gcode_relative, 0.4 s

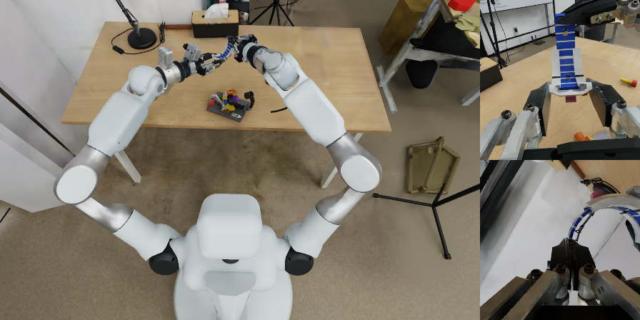R 678 15 288, 80 56 -21, -57 61 -55, 3. L 642 55 233, 67 -71 -24, -73 -69 0, 38. Camera -131 -18 877, 48 -1 -88, 0 -100 1

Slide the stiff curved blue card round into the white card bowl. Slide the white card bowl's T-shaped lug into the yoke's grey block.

T1 G91 G1 X2.5 Y-3.2 Z-9.1 A10.0 B8.9 C1.1 S0.0
T2 G91 G1 X0.0 Y0.0 Z0.0 A0.0 B0.0 C0.0 S26.4
